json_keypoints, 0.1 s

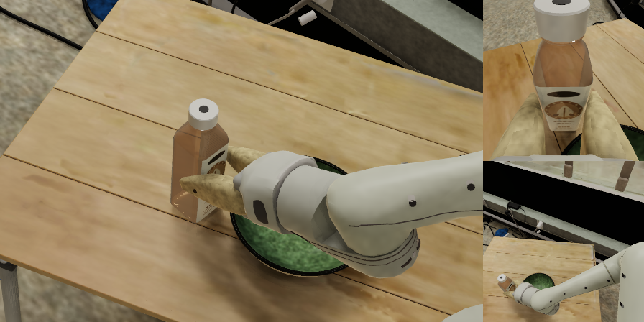R 435 241 108, 47 74 -48, 84 -54 0, 67. Camera -151 168 853, 63 3 -78, 19 -98 11
{"arm": {"points": [378.4, 152.4, 165.2, 398.3, 264.8, 107.9, 472.2, 217.9, 108.3]}}

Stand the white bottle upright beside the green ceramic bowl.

{"arm": {"points": [378.7, 152.6, 161.8, 415.1, 254.6, 104.8, 455.8, 228.7, 104.9]}}
